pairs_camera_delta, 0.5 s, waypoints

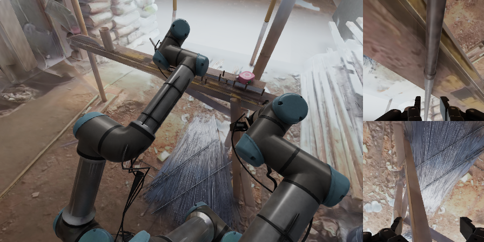R 258 36 723, -1 22 98, -100 0 -1, 87. L -87 -365 985, -28 -3 96, -93 25 -26, 32. Camera 1284, 2 -67 -74

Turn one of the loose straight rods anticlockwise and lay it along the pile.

R: grip=+1 | L: position x=+0 y=-1 z=-3 rotation rx=+0.1 ry=+0.2 rz=+0.0 grip=-1
